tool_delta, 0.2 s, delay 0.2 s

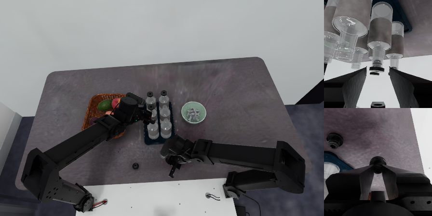R 28 847 238, -42 90 14, -42 -6 -90, 13. L -79 753 437, 45 64 62, -85 9 53, 40. Camera 920, -1 86 51, 100 1 0

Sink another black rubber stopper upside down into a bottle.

R465489472497461505487 L496488472515485465516
